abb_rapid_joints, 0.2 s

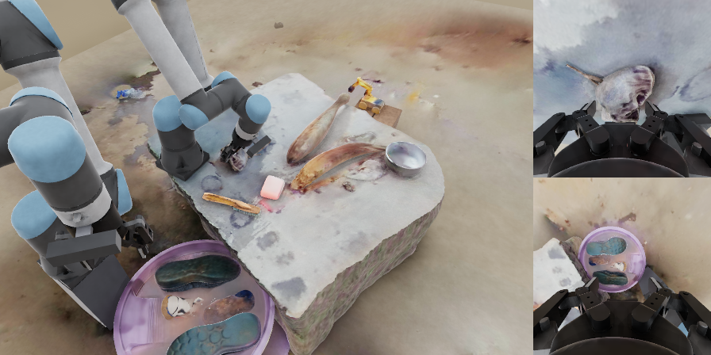R joints -205 -117 117 -89 -90 18, 322 -234 312, -2 0 -100, -68 -74 1, 85. L joints -187 -104 155 -114 -90 0, 144 349 28, -43 6 -90, -13 -99 0, 85. Camera 727 -357 876, -36 57 -73, 85 53 0
T_ROB_R: MoveAbsJ [-204.7,-117.2,116.8,-88.7,-90.5,17.8], vmax, fine, tool0;
T_ROB_R: g_MoveTo 84.9;
T_ROB_L: MoveAbsJ [-187.4,-104.2,154.6,-114.5,-89.6,0.3], vmax, fine, tool0;
T_ROB_L: g_MoveTo 84.6;

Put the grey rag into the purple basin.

T_ROB_L: MoveAbsJ [-187.5,-103.5,155.5,-116.1,-89.6,0.2], vmax, fine, tool0;
T_ROB_L: g_MoveTo 74.6;
